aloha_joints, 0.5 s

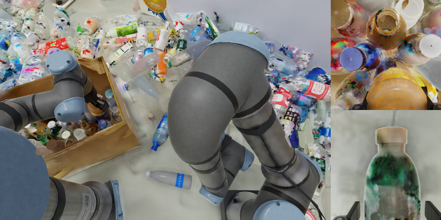R joints -36 -138 -156 24 90 169, 256 -175 23, -1 0 -100, -91 42 1, 87. L joints -74 -95 -136 -40 90 -139, 405 280 217, 0 0 -100, 44 90 0, 67. Camera 87 -17 961, 38 1 -93, 1 -100 0
[-1.298, -1.658, -2.368, -0.691, 1.572, -2.419, 0.77, -0.625, -2.406, -2.724, 0.419, 1.575, 2.941, 0.99]

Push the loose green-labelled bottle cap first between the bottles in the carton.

[-1.297, -1.616, -2.350, -0.750, 1.571, -2.420, 1.00, -0.625, -2.381, -2.729, 0.399, 1.575, 2.941, 0.22]
